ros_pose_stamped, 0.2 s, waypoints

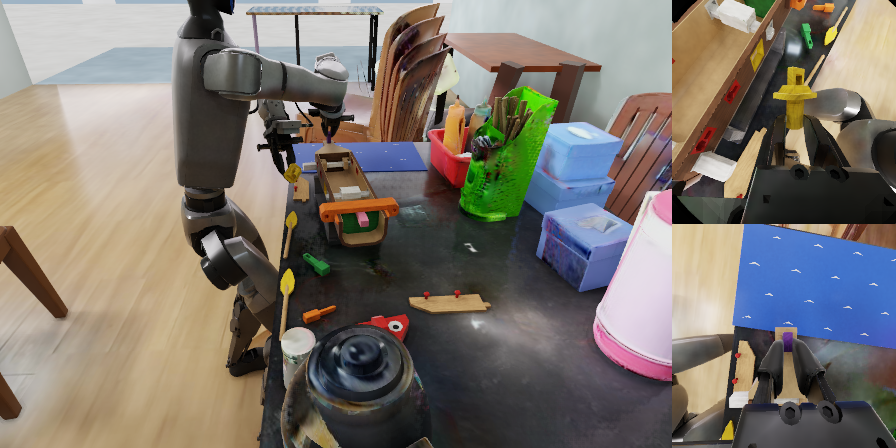R 279 109 121, 10 47 -88, 98 -21 0, 9. L 121 -21 96, -1 -70 -71, -98 -12 13, 18. Camera -124 -886 519, 33 78 -54, 92 -39 0
right_pose: {position: {x: 0.2790, y: 0.1092, z: 0.1208}, orientation: {x: -0.754, y: -0.608, z: -0.195, w: 0.156}}
right_gripper: {position: 0.0092}
left_pose: {position: {x: 0.1214, y: -0.0209, z: 0.0965}, orientation: {x: 0.707, y: -0.596, z: 0.243, w: 0.294}}
left_gripper: {position: 0.0177}

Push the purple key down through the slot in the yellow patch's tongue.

right_pose: {position: {x: 0.2791, y: 0.1093, z: 0.1254}, orientation: {x: -0.754, y: -0.607, z: -0.197, w: 0.156}}
right_gripper: {position: 0.0000}
left_pose: {position: {x: 0.1235, y: -0.0329, z: 0.0967}, orientation: {x: 0.763, y: -0.516, z: 0.224, w: 0.319}}
left_gripper: {position: 0.0000}
